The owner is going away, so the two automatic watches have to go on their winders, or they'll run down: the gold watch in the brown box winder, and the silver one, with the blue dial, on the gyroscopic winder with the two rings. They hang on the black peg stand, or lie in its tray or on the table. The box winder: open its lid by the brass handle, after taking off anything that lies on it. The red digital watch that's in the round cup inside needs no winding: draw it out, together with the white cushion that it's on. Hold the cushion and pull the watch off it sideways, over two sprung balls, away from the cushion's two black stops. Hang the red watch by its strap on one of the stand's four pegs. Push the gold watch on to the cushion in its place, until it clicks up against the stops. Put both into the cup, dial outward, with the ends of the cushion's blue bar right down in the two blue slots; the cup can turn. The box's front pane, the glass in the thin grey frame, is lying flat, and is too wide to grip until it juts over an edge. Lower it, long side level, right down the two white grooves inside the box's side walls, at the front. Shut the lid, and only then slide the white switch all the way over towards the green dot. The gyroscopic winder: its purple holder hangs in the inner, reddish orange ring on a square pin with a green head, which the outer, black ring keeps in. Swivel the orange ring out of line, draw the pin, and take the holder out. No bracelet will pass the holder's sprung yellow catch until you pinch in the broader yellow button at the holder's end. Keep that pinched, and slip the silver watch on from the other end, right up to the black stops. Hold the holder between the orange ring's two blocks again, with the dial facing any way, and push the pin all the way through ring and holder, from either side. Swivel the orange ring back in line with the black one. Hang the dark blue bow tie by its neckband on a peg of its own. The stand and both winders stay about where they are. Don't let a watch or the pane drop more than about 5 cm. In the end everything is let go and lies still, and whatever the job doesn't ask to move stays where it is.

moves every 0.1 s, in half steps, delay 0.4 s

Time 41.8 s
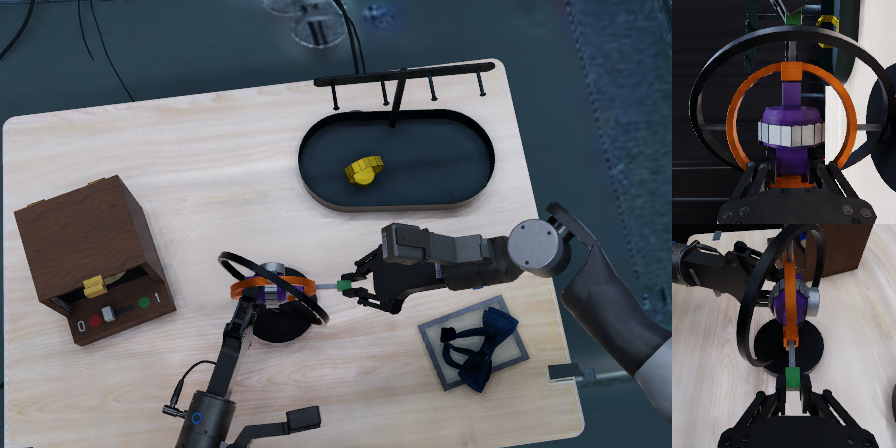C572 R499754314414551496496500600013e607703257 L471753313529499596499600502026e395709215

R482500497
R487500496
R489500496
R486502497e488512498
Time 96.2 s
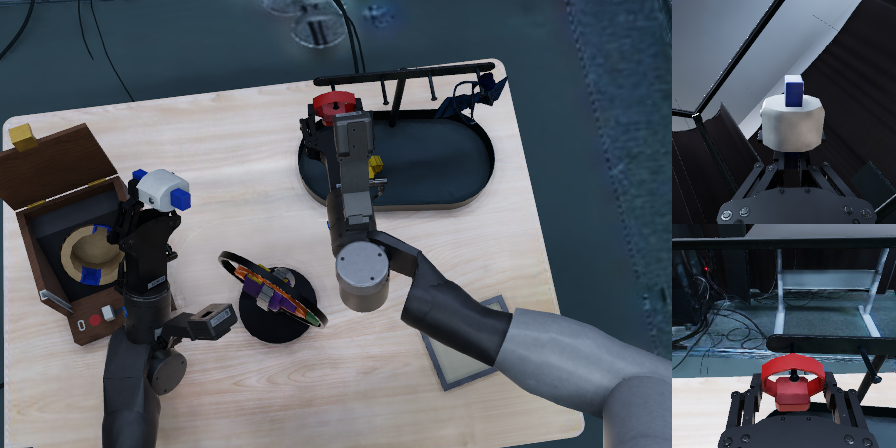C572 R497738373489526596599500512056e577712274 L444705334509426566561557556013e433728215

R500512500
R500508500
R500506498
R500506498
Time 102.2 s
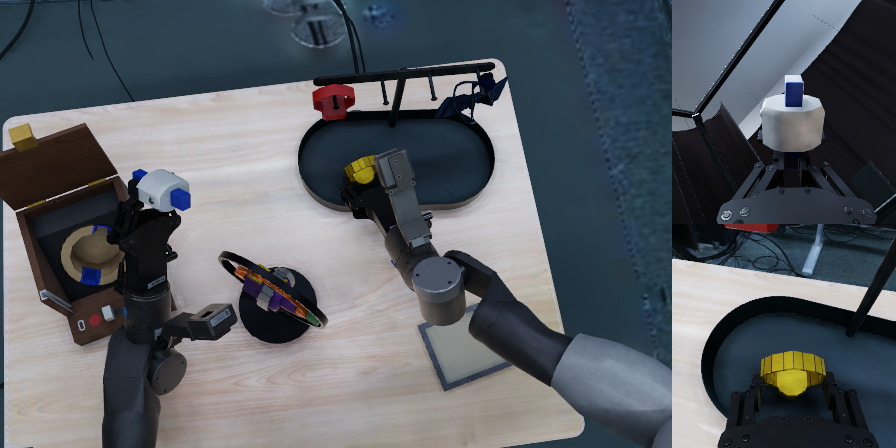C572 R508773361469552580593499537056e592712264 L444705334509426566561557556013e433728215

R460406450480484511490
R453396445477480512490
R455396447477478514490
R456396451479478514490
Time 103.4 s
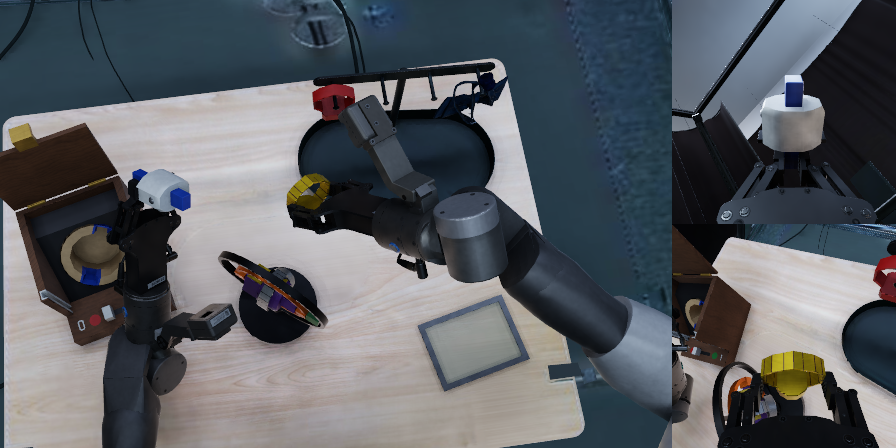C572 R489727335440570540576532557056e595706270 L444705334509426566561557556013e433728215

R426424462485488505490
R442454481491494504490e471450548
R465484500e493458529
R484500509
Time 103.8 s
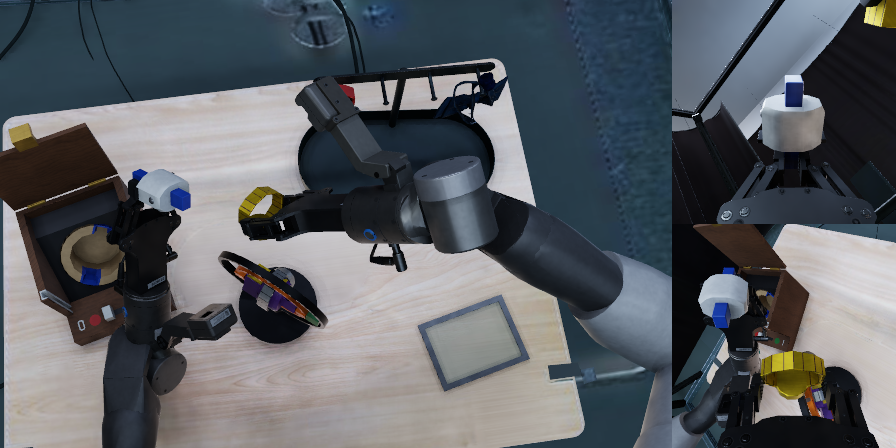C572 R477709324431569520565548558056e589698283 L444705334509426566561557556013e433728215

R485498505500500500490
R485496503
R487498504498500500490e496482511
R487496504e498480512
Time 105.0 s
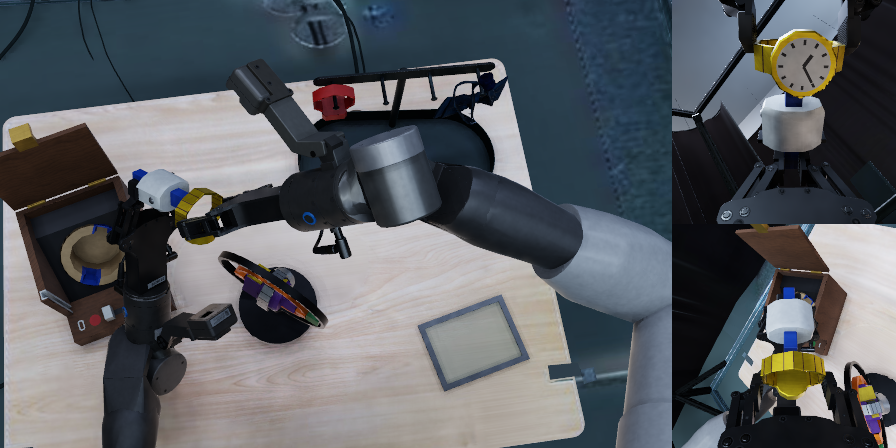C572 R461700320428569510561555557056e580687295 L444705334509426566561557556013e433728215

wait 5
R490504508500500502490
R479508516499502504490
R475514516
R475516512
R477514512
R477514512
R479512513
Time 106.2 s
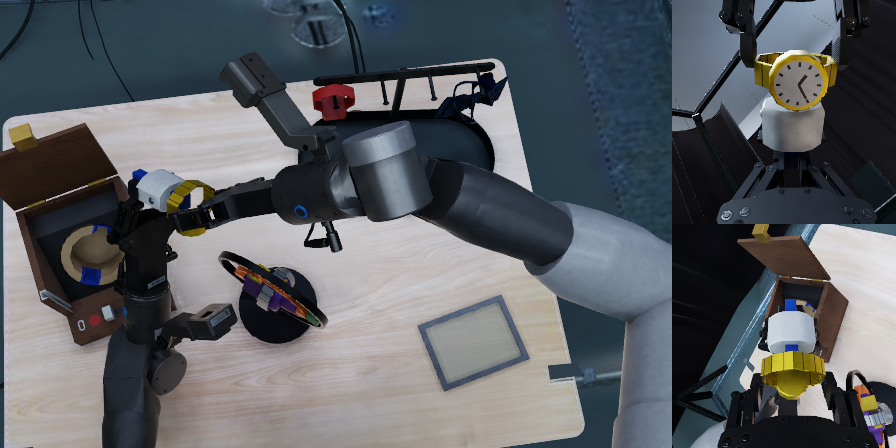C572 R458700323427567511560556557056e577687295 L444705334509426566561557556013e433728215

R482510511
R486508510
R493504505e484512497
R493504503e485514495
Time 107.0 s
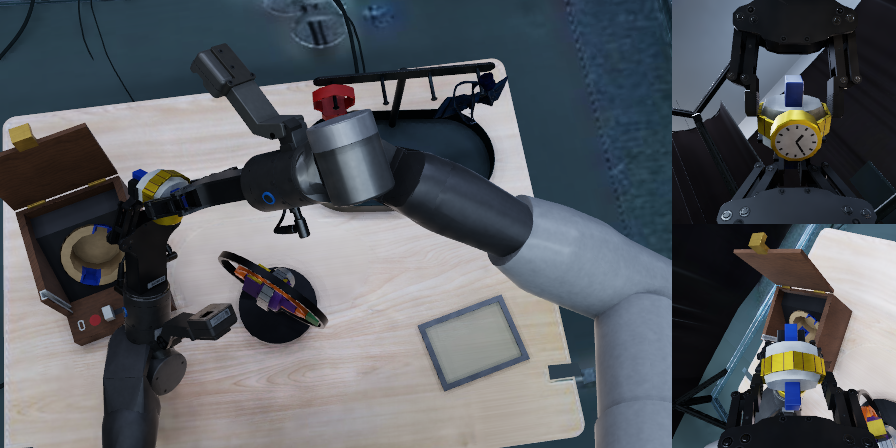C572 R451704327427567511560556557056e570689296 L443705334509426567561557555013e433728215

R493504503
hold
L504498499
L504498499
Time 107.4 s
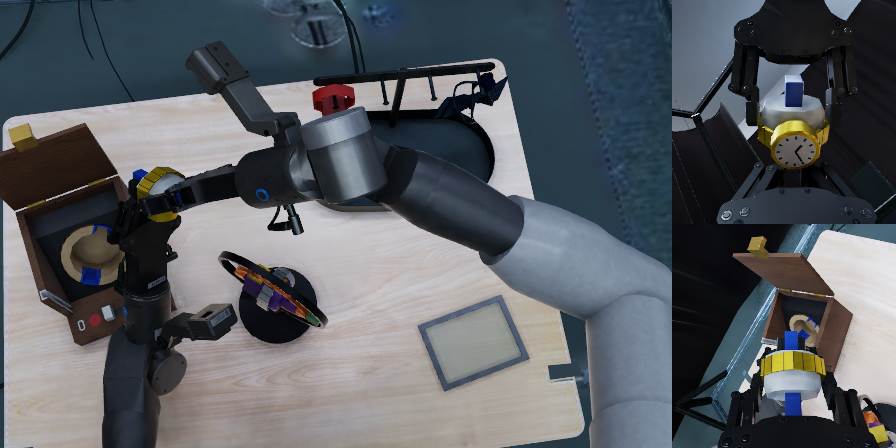C572 R449705328427567511560556557056e568690296 L443705334509426567560557556013e433728215

L504498499
L504498499
L504498499
L504498499
L504498499502500500519
L504498499502500500519
L504498501500500500515
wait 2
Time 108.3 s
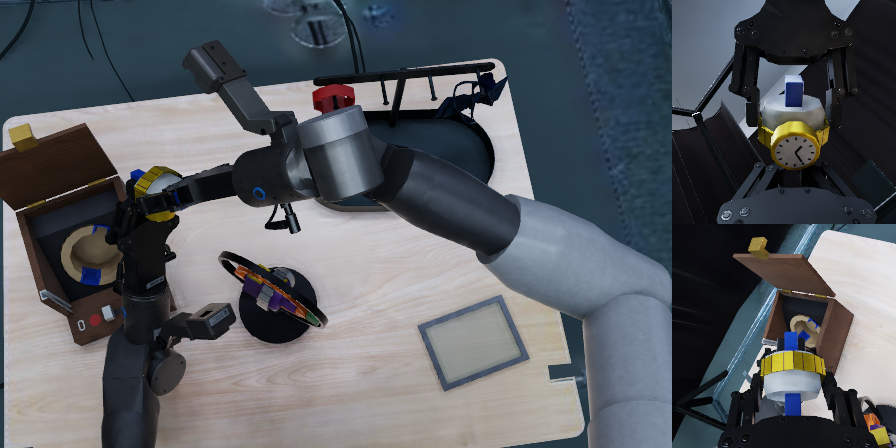C572 R449705328427567511560557557056e567690296 L443705334508426567560557556014e433728215

hold
hold
L497514491500500500517
L493526481500500500517
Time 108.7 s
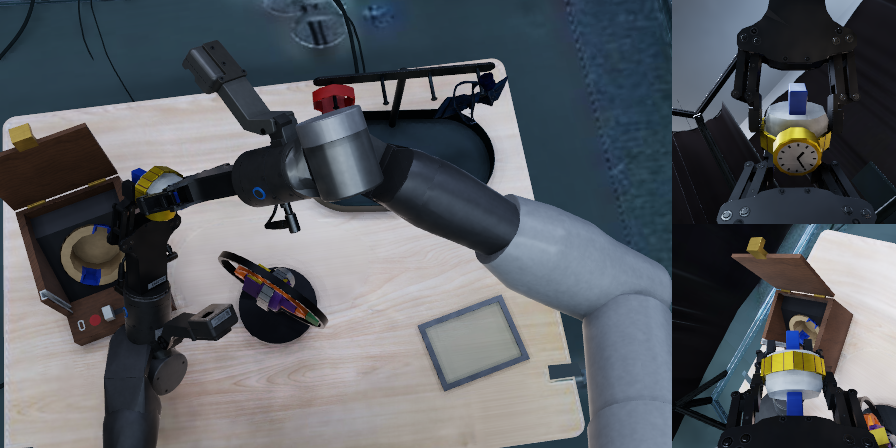C572 R449705329427567511560556556056e567690296 L444705334509426566560557556030e433728215

L492538474498500502511
L494536477
L497524485
L508508489
L516498489
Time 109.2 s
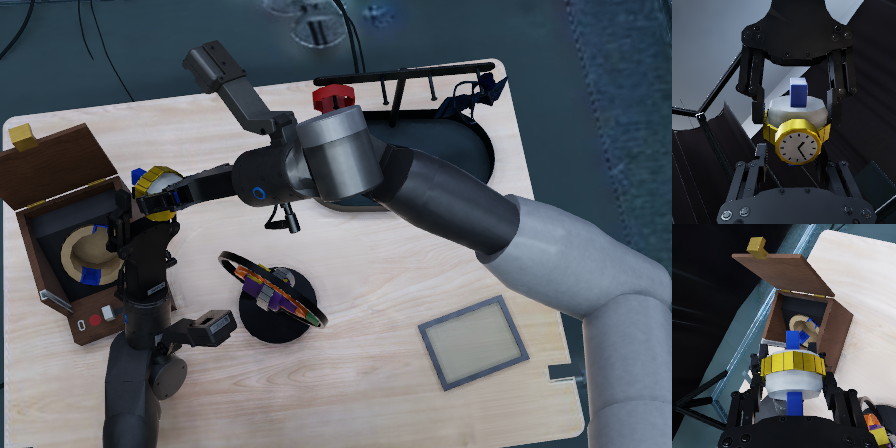C572 R449705329427567511560556556056e567690296 L443707332508425566560556557045e433728214

L518494489e519502483
L512496492e516502489
L505496493
L509496494
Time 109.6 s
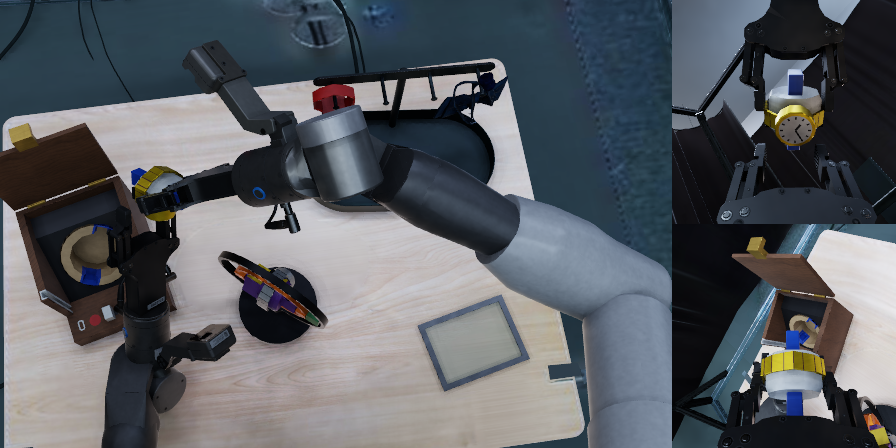C572 R449705329427567511560556556056e567690296 L443711328508426566560557556046e432728212

L511496494
L514496492
L512496492
L507500495
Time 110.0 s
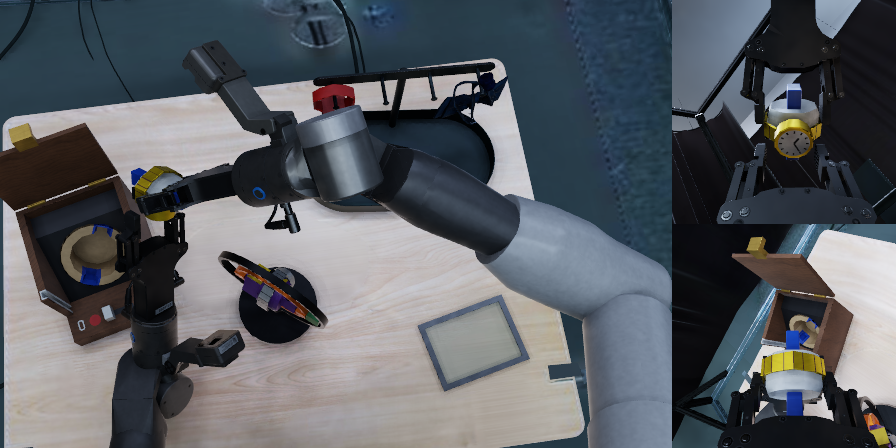C572 R449705329427567511560556556056e567690296 L445710327509426566560557556046e435728210

hold
L502502500500500500460
L502502500500500500460
L500500500500500500467
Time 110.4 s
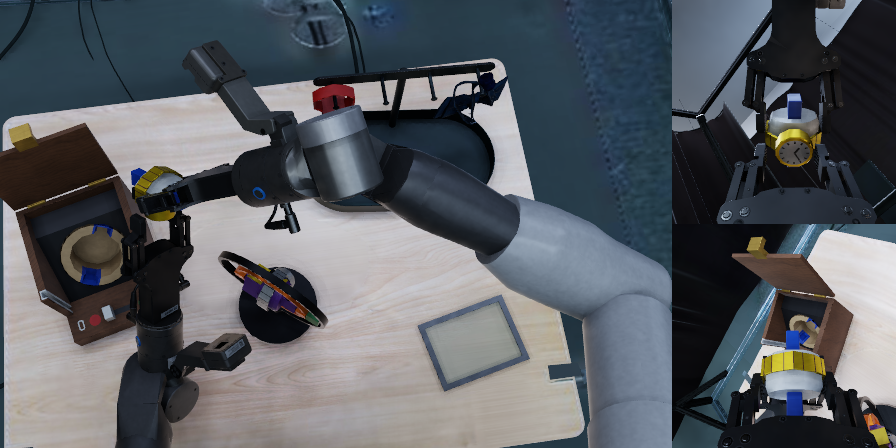C572 R449705329427567511560556556056e567690296 L447709326508426566560557556046e436728208

L500500500500500500468
L500500500500500500468
L500500500500500500468
hold
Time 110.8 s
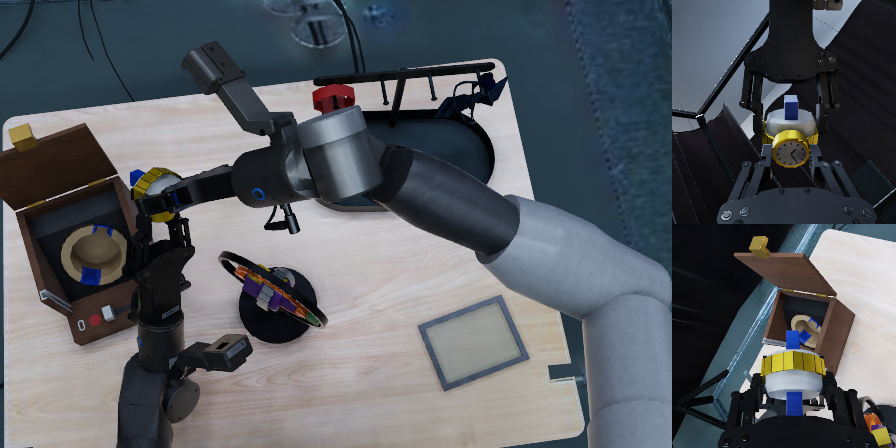C572 R448705328427567510560557557056e567690296 L447709326509426567560557556034e436728208

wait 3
R502500500500502500514
R502500500500502500514
R500500500500502500512
R499500496
R497500495
R497500495
R499500496
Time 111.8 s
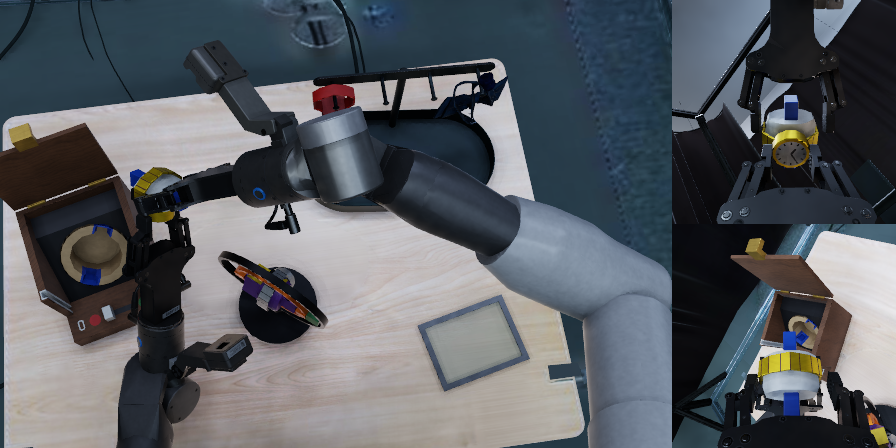C572 R449705329427568512561556556067e567690296 L448709326509426567560557556034e436728208

R499500496
R497500495
R522490480
R545480465
R540480471
R539494464504494501500
R547508456506488499500
R535510464504490499500
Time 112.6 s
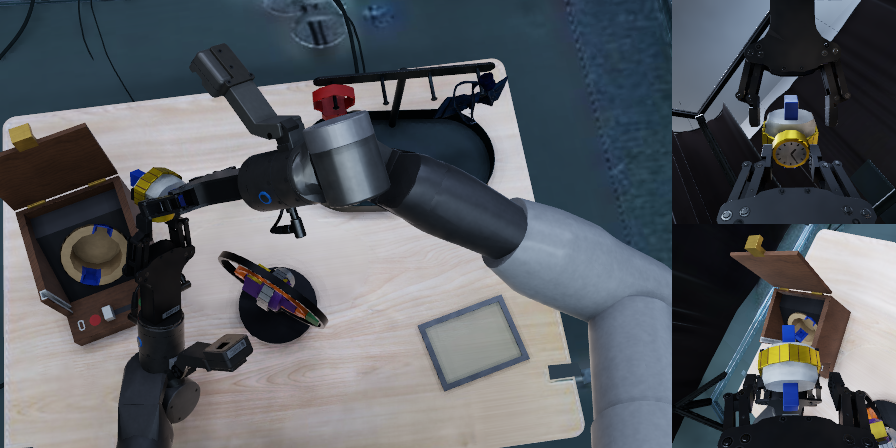C572 R452704327427568512561556556068e570691295 L448709326509426567560557556034e436728208

R530524469508488499500 L492506499488496498490
R535542466513482498500 L484514497479494494490
R542556461513480496500 L479516492477494494490
R523532472506488499500 L487508494487498496490
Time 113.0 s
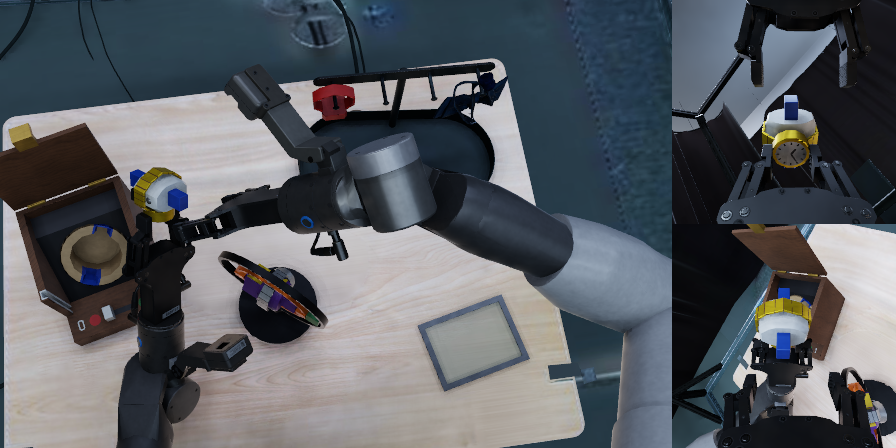C572 R461704321428568511560554560068e579692292 L448709326509426567560557556034e436728208

R527532474506488499500e538492482 L487508494487496496490e489490470
R538540472511482496500e551484479 L483514495479494494490e489486461
R548556468512478492500 L485518491476496496490
R527532474507486497500 L492510490486498497490
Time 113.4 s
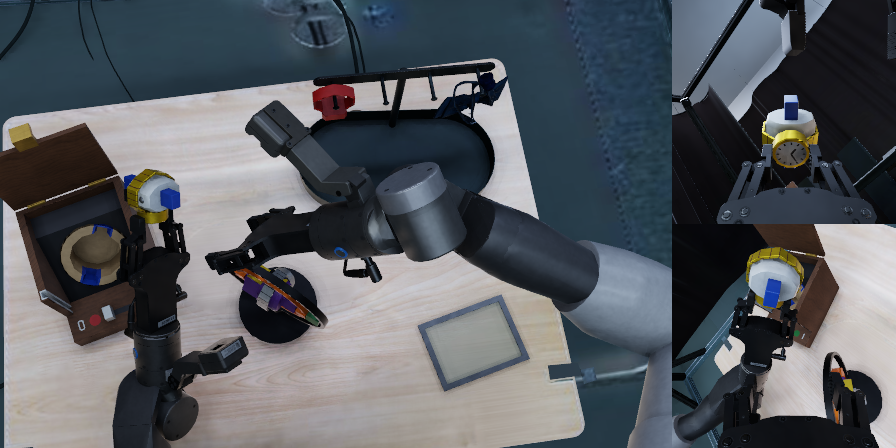C572 R468711316428568510554547570068e587695286 L445711325504435576560562550034e437726201

R531534475505488495500e537478486 L485510491487496496490
R539538475509482494500e545466486 L481516492479494494490
R552552473512478490500 L479520490475492493490
R552550471510478492500 L480520488477492494490
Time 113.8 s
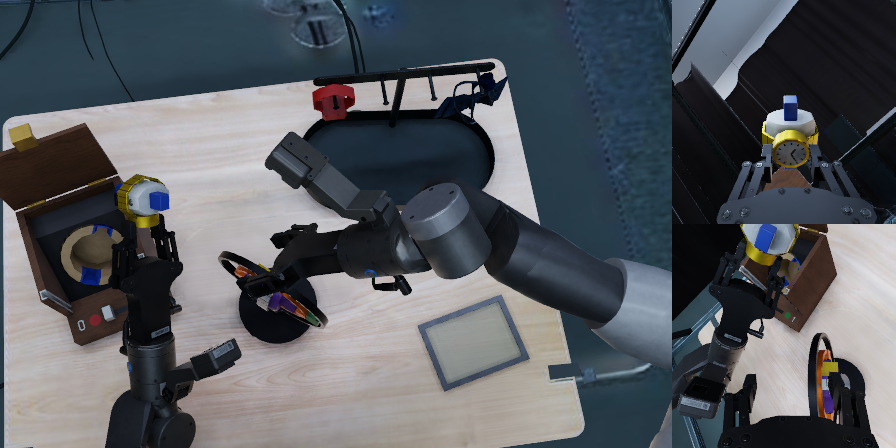C572 R475719312429570508547539579068e595693282 L442714324500445584561566544034e436724194

R554552469508478491500 L480520488477492494490e497480463
R552550473508478489500e537458486 L478520488477492494490e494480466
R549550474508478489500e532456492 L484520487477492494490
R551548477510478488500 L482522487475492491490
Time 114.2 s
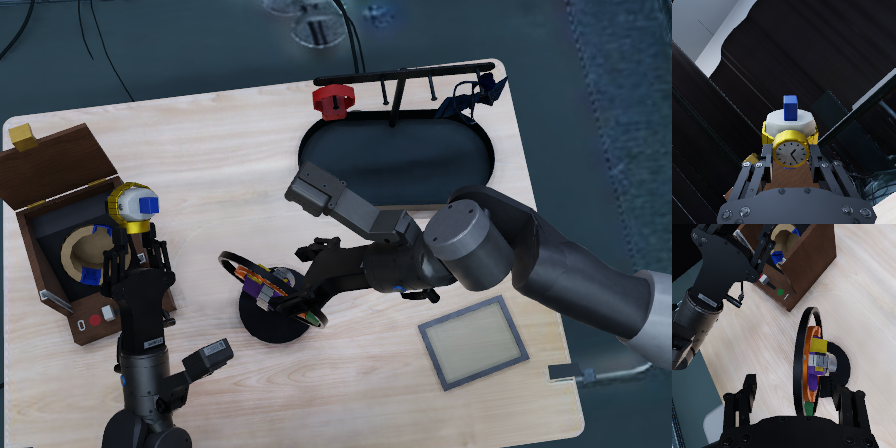C572 R484727309431572506539530587068e603689278 L438718323494458591562570536034e437721187

R549546476508480489500 L482520487477492492490
R547544476506478489500 L480520486477490492490
R551548477508476487500 L478522488475490491490e500484478
R544542482506480489500 L482518489479492492490e493488484
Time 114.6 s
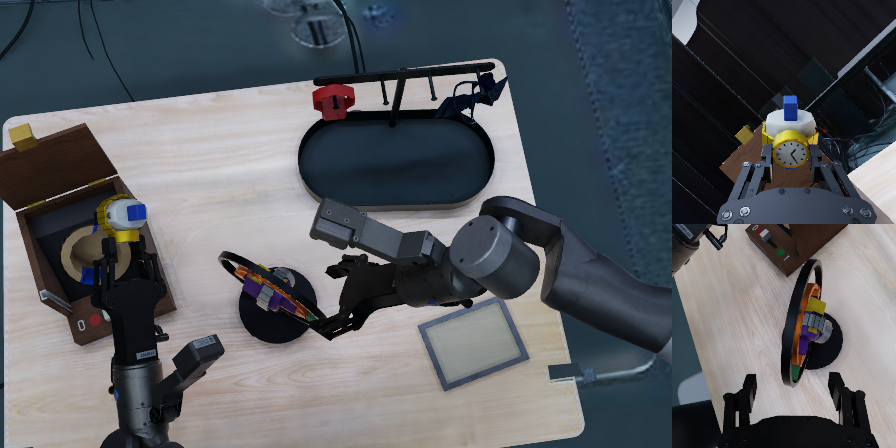C572 R494737305436577502526520594068e610682275 L434723321487476596563572527034e437718180

R544544480504480487500 L486518489479492492490
R549548478507476485500 L484526489474490489490
R540538481504482489500 L486518489479492490490
R540540481504480487500 L483516491479492490490e495496495
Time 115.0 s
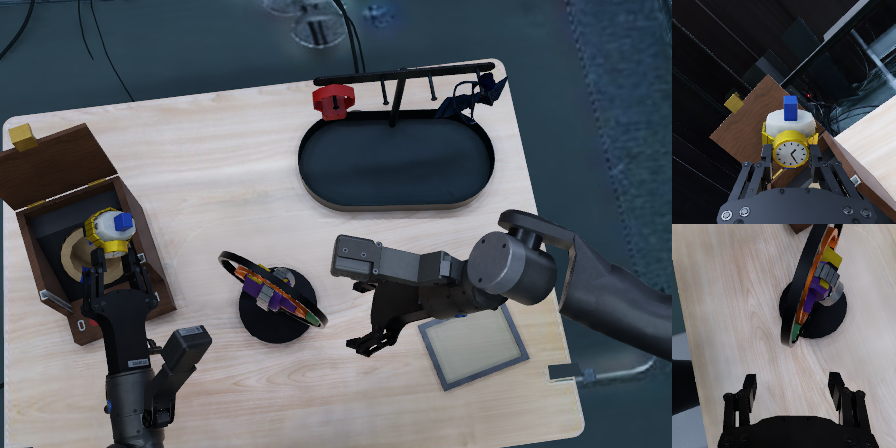C572 R504746301443582498512511599068e614678272 L430728319479494598566572519034e439715175

R544548480507474483500 L479524490474490489490e494500501
R534536482504482487500 L491512494483494493490
R530536479503482486500 L491512496482492489490
R537546476505474483500 L485524493472490485490
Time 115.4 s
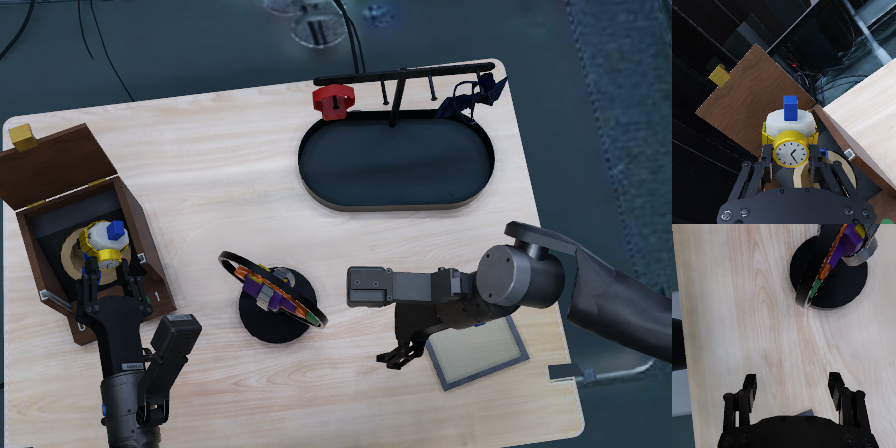C572 R512755298451587495498504600068e615675272 L426733317473512596570570511034e440714174

R540554471504470478500 L482520497471488482490e491520529
R536550472504472478500 L482516501473488483490e483524540
R520530481502482488500e490512508 L493502505488494490490
R510530488499492494500e492518501 L495500507488496490490
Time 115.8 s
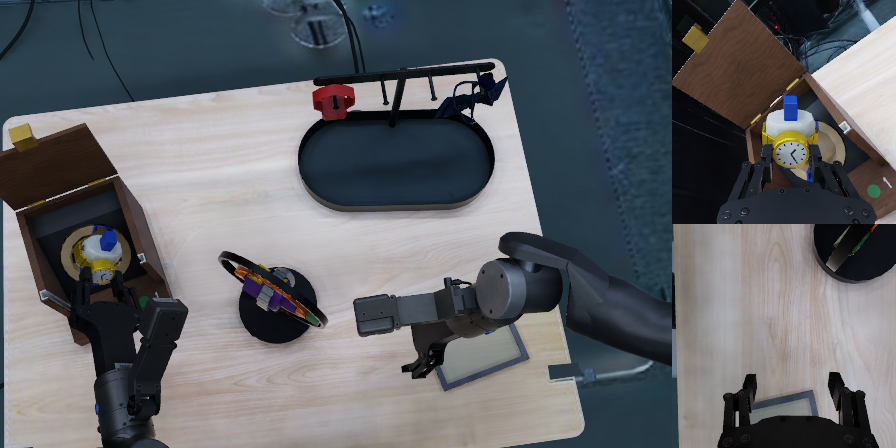C572 R520763296462592494483500599068e615675273 L423739314469531590575566503034e440714175

R504536491 L491512503480494486490
R504536491496496497500 L488502508486494489490
R504520491 L492504511482494485490
R503508492 L492510511475494479490
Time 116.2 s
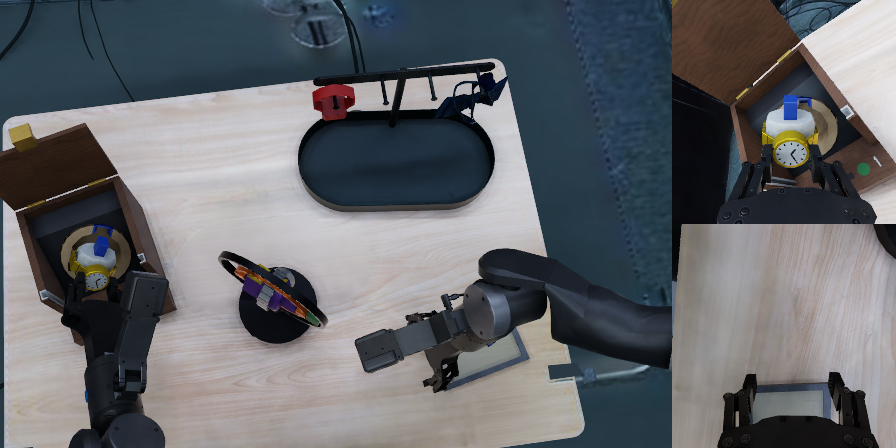C572 R526771293474596492467499594068e612676276 L421743313467550580582558497034e438718180

R501502492 L491498515486496487490
R501502492 L492498513e508510524
R501502492 L497510506498500498490e525506507
R501502492 L500514502
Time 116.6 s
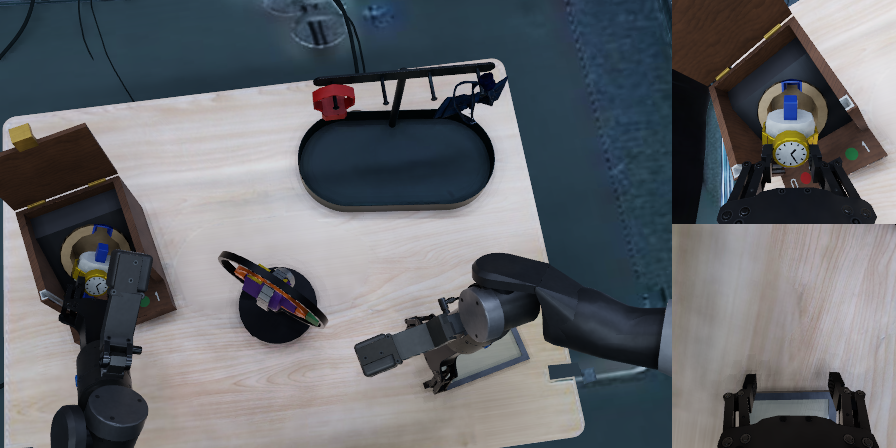C572 R526776292475597492465499594068e611678276 L420747313470563571587549493034e435722188

R501502492 L497512504496498497490
R501502494 L497512504
R501500496 L499512506e517506507
L499508504498500498490e524504504
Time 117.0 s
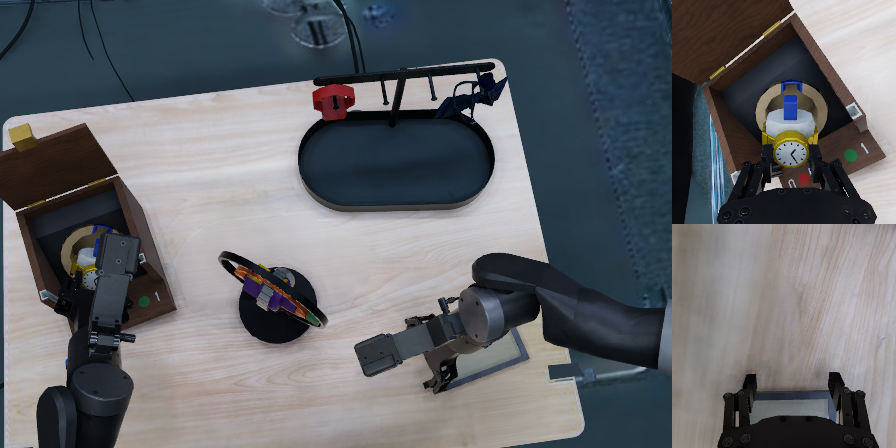C572 R526776292475597492465499594068e611678276 L419748315473570567590543492034e434724195

L502506500
hold
hold
hold
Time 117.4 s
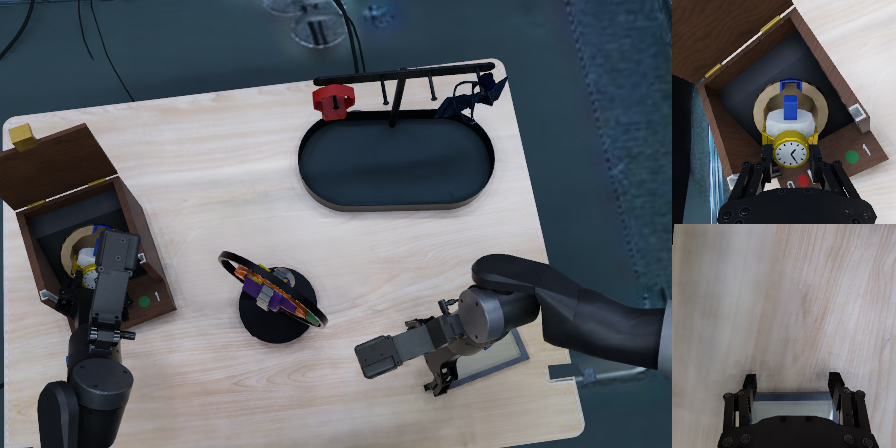C572 R526777292476597491465500594068e611678276 L418750315473570565590543492034e436725196

hold
R502504500
R502510500
R502510502
R500510502
R500510502
R500510500
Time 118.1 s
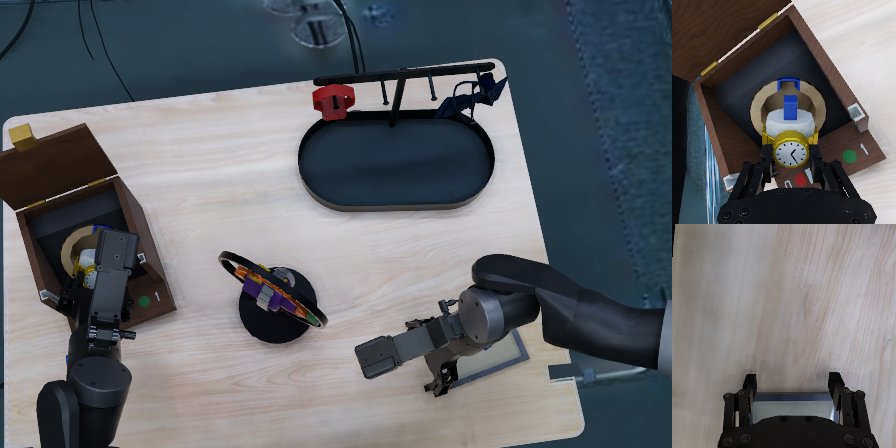C572 R526777291476597491465500594068e611678276 L419751315474572565591541492034e438725196

R500510502
R500510502
R500500500
R500500500
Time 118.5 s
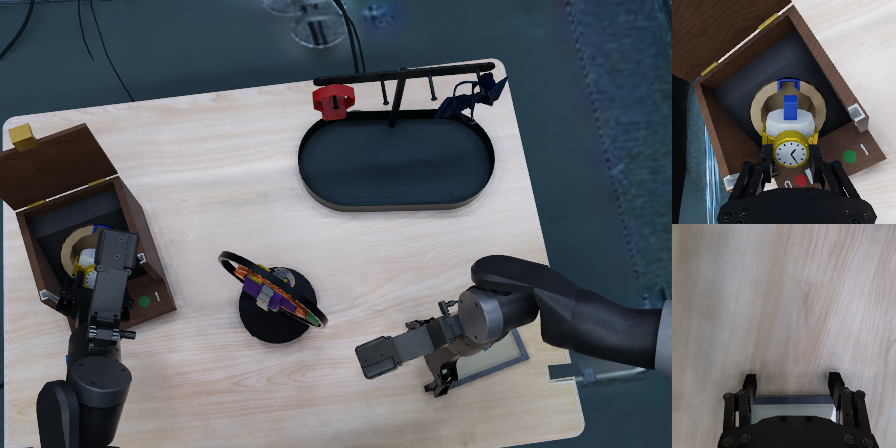C572 R527779291476597490465501594068e610679276 L419751315474571565591541492034e438725196

hold
R500498500
hold
hold
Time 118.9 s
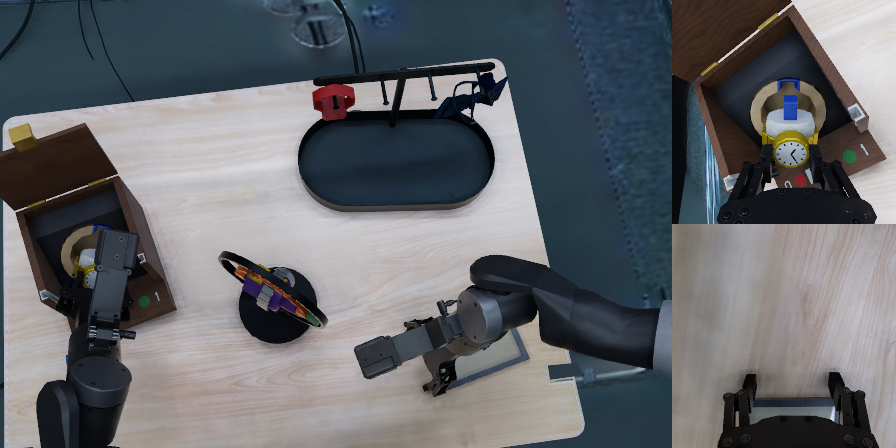C572 R526779292475596491465500594068e610679277 L419751315474571565591541492034e438725196

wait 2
R511498506 L497508508
R523498510 L493516515502498500490
R532500516502504500500 L491520519
R535502521502508500500 L493522517
R538502525502512500500 L491520519
R538502527502514500500 L491520519
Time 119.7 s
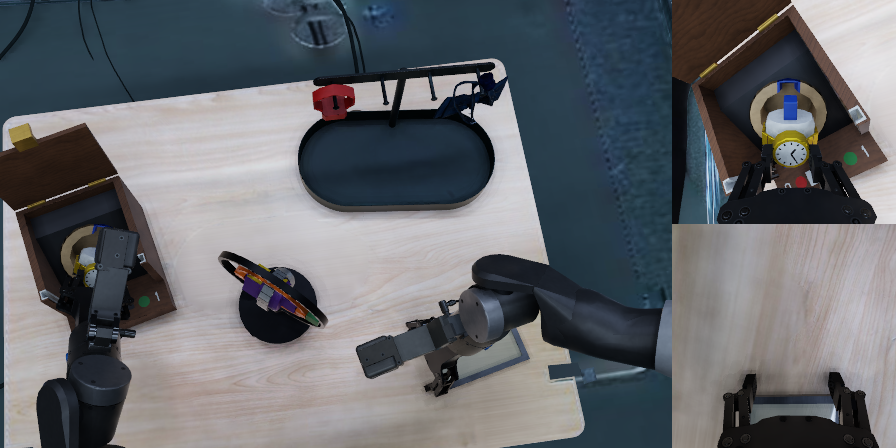C572 R527779292475596490465501594068e611679276 L418751316473571565591541492034e438726197

R540502526500514500500 L491520519e514504515
R538502523500514500500 L492520519e514504515
R540502524500514498500 L492520519
R540502524500512498500 L491520519
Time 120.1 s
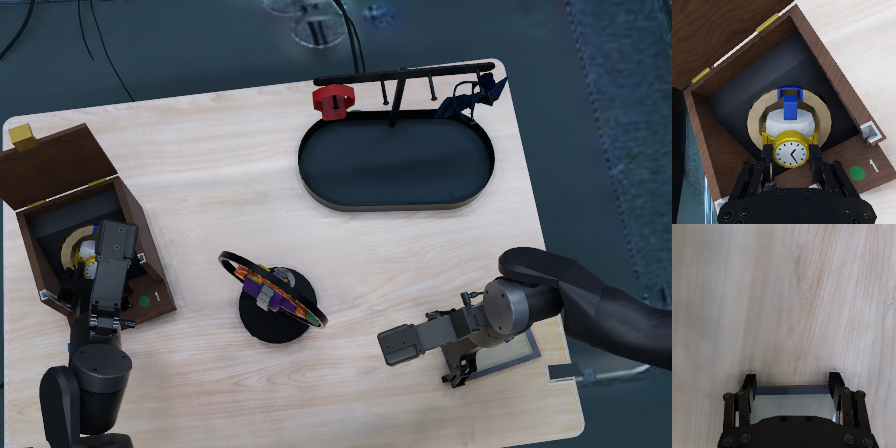C572 R533779295475596492469500595068e614676273 L417755320473571565591541492034e440726199

R541502522502512500500 L494512511
R537500519502512500500 L497504504
R528502513500510500500
R520502512500508500500
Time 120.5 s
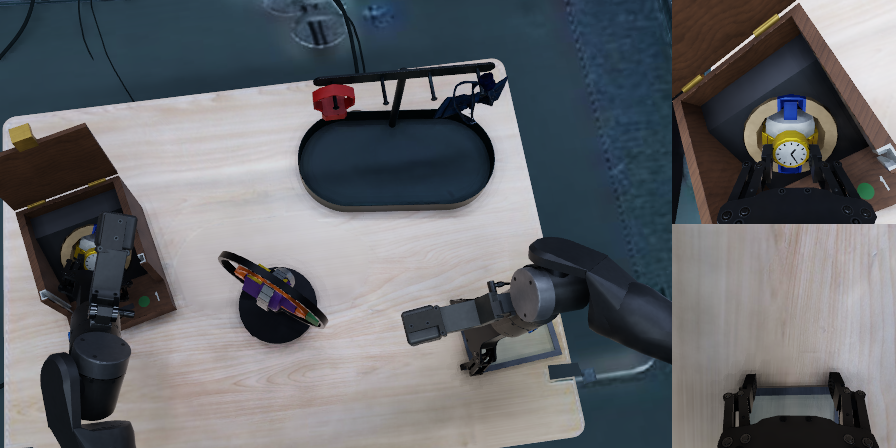C572 R542779300474597495479500598068e618674269 L415760324473571565591541492034e442727203

R521502510500506500500
R521500510500506500500
R517500509
R509502506
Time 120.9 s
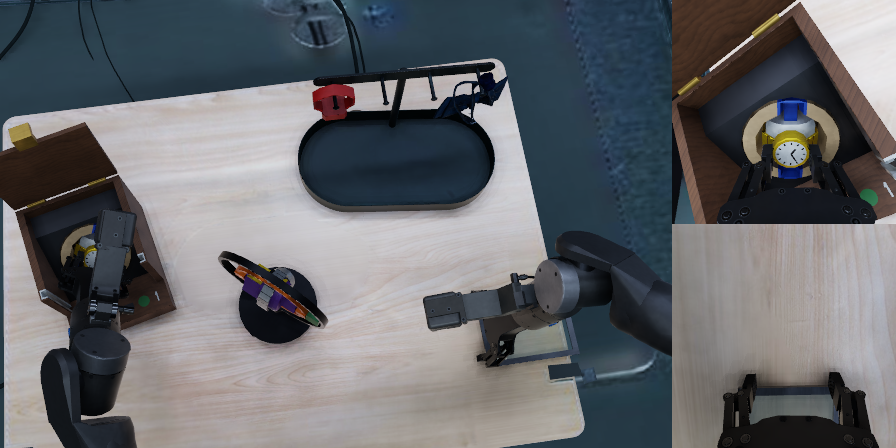C572 R548779303474596497486500599068e620672266 L415761325473571565591541492034e442728204

R509502504500504500500e504506491
R511500504e504504489 Le489498496
R515502505500504500500 Le489498496
R515502507502504500500
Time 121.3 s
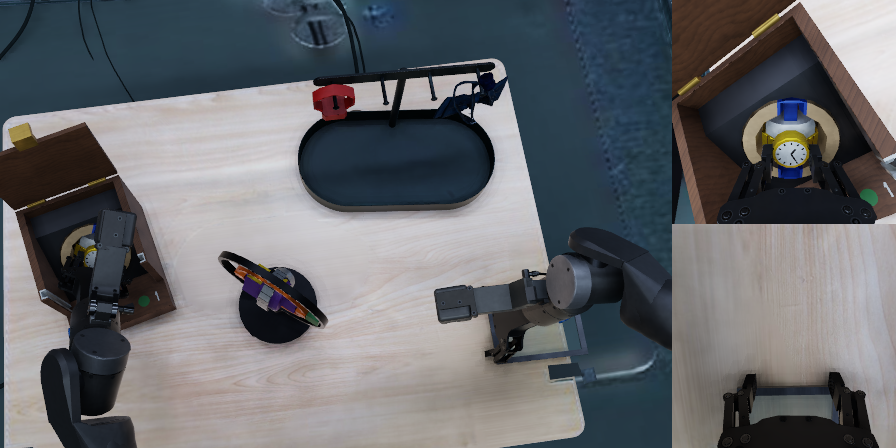C572 R551779304474596497489500599068e621671264 L415761325473571565591541492034e442728204

R511502506
R504500503
hold
hold
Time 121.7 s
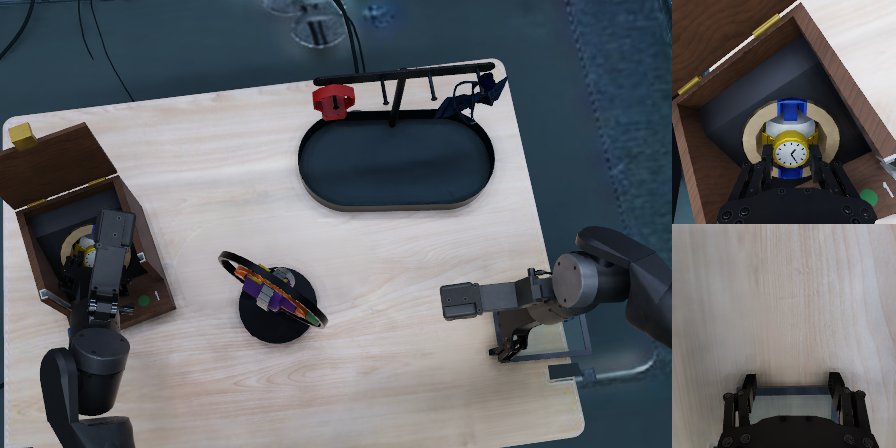C572 R552779304473596498491500600068e621672263 L415760325473571565591541493034e441727203

hold
R494478501 L498502500500500500516
R486454499 L498502500500500500516
R496448524495508507464 L498502500500500500514
R514456545489514514464
R533476563489520514474 L508480479
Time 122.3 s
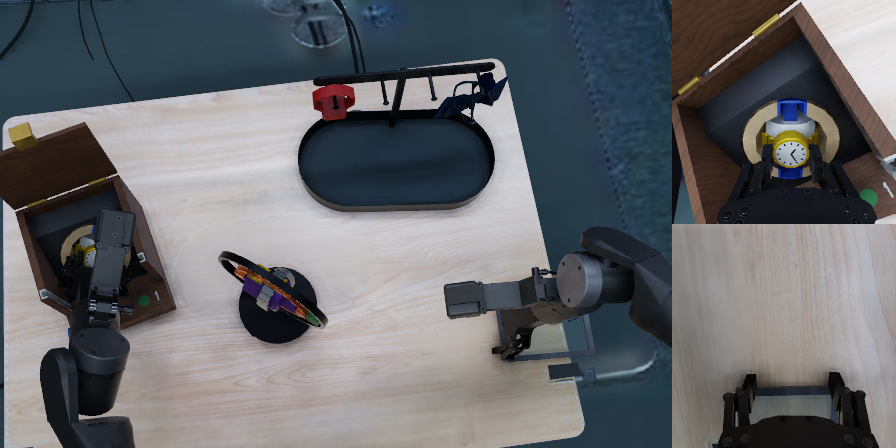C572 R554778305474596498492500600068e622671262 L415760325473571565591541493034e441727203

R536490561489522516492 L516460458
R526496547492518513500 L520460459
R530498548491520515500 L520462459500504500500
R531498552488524520500 L523454453502506502500
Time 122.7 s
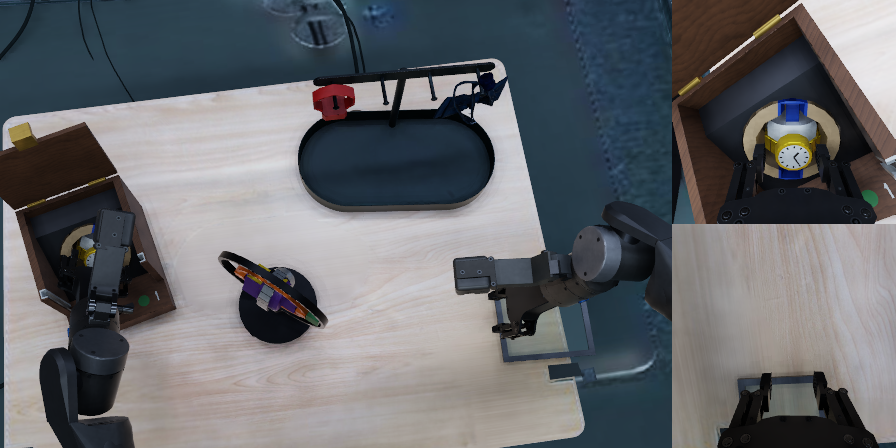C572 R553770307468595495497505600040e623669261 L415760325473571566591541493048e441727203

R529502540492518511500 L514470466
R528504536492518511500 L511488486506514503482
R527502541491524519500 L509494497509526506482e495482458
R542506548490530521500 L503494494511530508488e487478451
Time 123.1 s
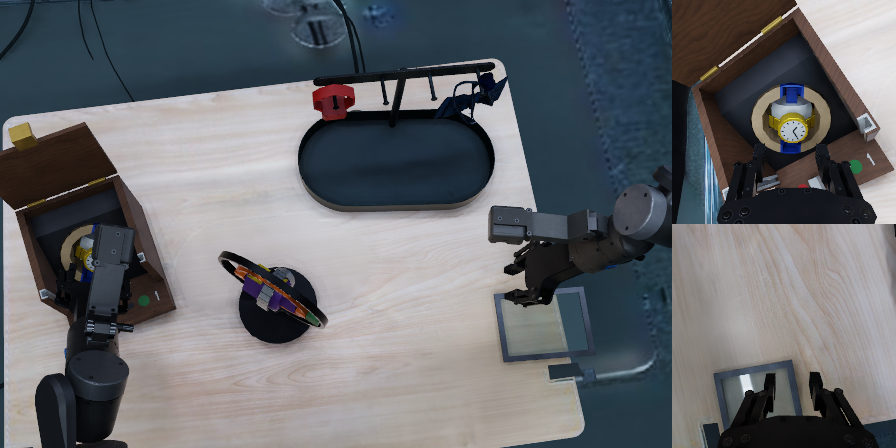C572 R559768319455589493512514598032e622670263 L418751317473570566591542492048e439726197

R539506544488530520500 L503492496513530508500
R540508538488530520500 L505488495512532510500
R538508535490530521500 L507486493512532510500
R537512529492530521500 L509482494512532510500
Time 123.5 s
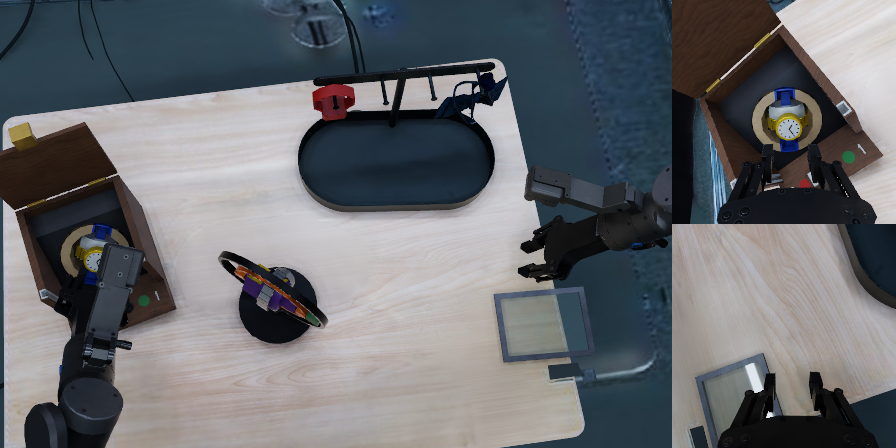C572 R565768327443582495525523594032e620672265 L420747315481565574588545483032e437722189

R534512525492530521500 L512480492512530510500
R536514517492530521500 L514478492510530510500
R534514514492530521500 L518476491510532510500
R533514506492528523500 L518470491512532510500
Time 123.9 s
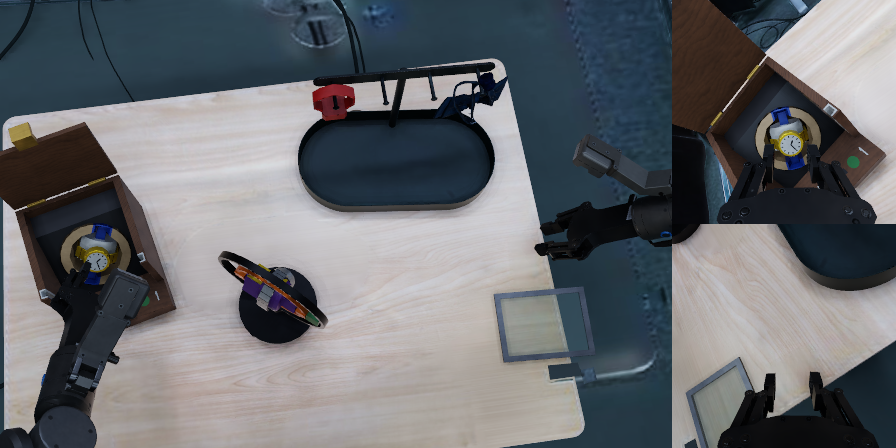C572 R571769335431572503540535585032e618677267 L423742316496555583578554469031e431717181

R530514503492528523500 L518470491512532510500
R531516497492530521500 L522466492512532510500
R528514493492530521500 L522464492510532510500
R527514485492530521500 L523460494510532510500
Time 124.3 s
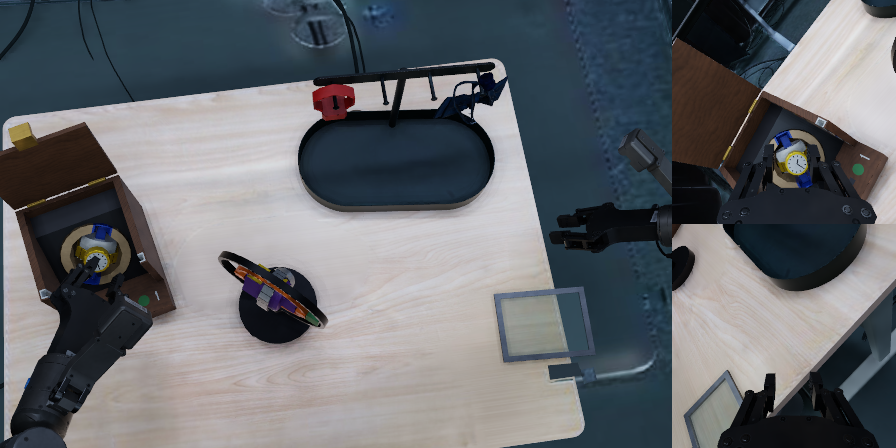C572 R577770338421560515550547573032e615682267 L427736315512546588566562458031e425713177

R524514482492530523500 L523458496512530510500
R523516474492528523500 L527456499514530511500
R521516471492528523500 L527456499514532511500
R519514465492528523500 L526454501514532511500
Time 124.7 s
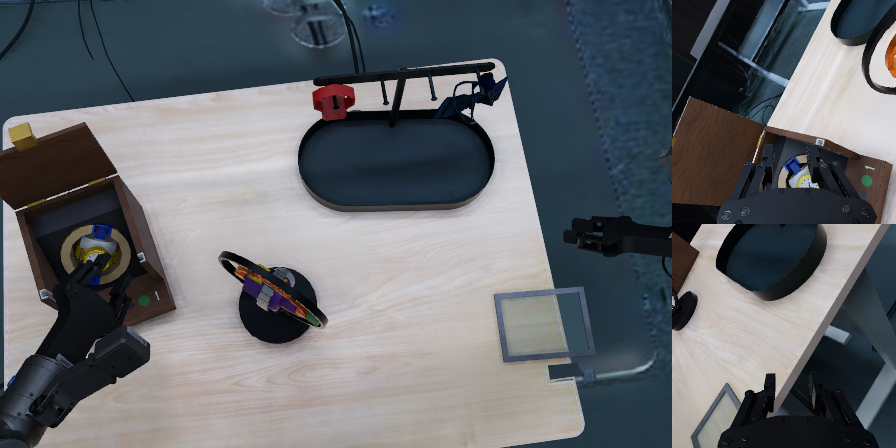C572 R583772339417547530555559559032e614688264 L432727314531539587550571450031e417709177

R517514460492528523500 L526454503514532511500
R514514454492528523500e510514443 L528454503515532509500
R513514452492528523500e511512439 L528454505515532509500
R513508450492530523500 L515474505507518505500
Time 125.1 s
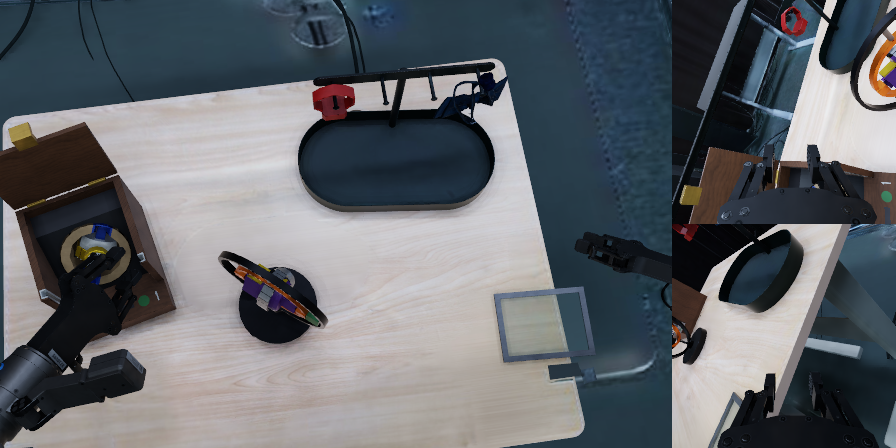C572 R587774334418535545554572544032e615693258 L438718313548533581533579449031e410707180

R512510443492530523500 L503494505
R508510434492528523500
R504512432492528523500
R504508434492526521500
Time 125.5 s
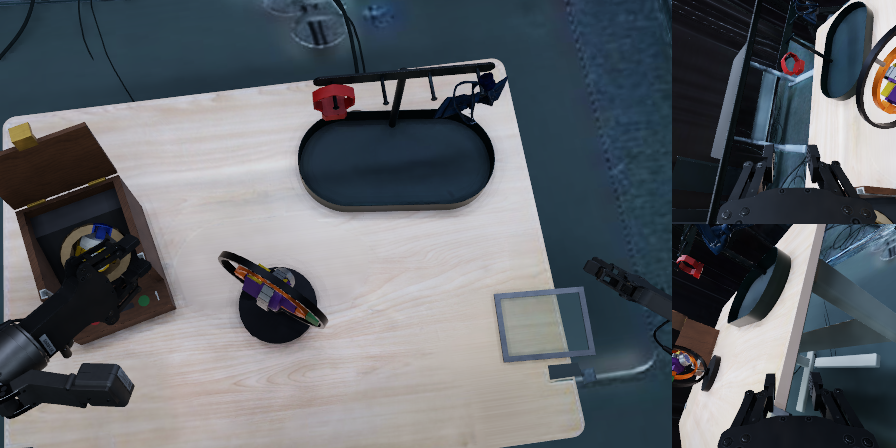C572 R590775327423525558550581531032e616695249 L444709314562529573518585451031e402706187

R501506437492522519500
R501504449495516515500e498502453
R499504459496512511500e496504457
R503502470496512509500
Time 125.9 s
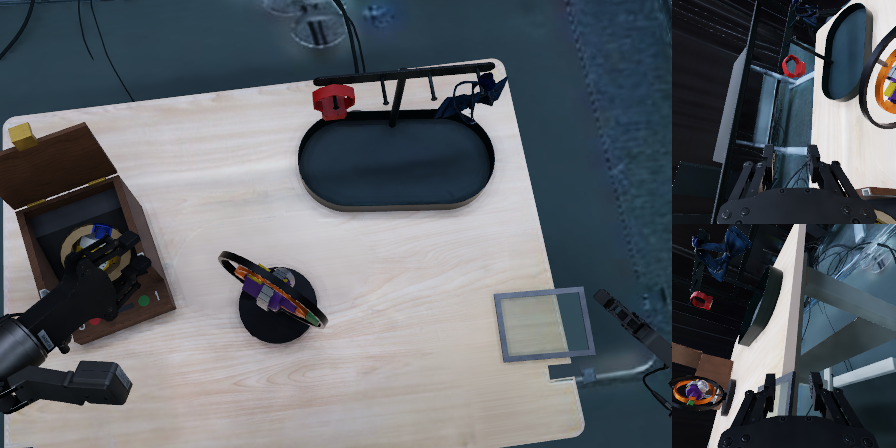C572 R593777315436516575539591515032e618695238 L444708314563529572516586452031e400705188

R500502476497510506500
R498502479499508506500
R499502482499506506500
R501500486499506504500e495504473
